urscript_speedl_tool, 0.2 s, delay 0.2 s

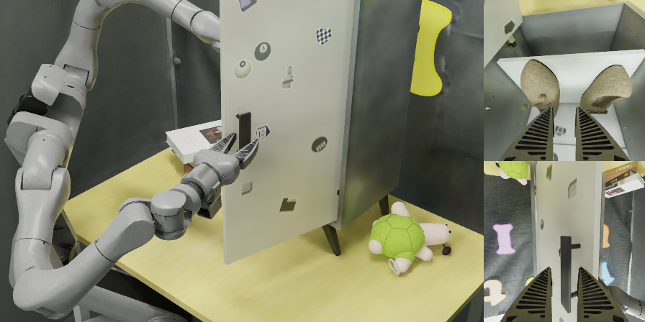R 5 899 1539, 45 0 89, -89 0 45, 50. L 164 960 1912, 58 67 46, -66 6 75, 39. Camera 1419, 0 53 85, 100 0 0

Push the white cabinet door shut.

speedl(in_tool([-0.001, 0.024, 0.011, 0.00, 0.00, 0.00]), a=5) # right
rq_move(148) # right
speedl(in_tool([0.022, 0.020, -0.029, 0.00, 0.01, 0.00]), a=5) # left
rq_move(170) # left
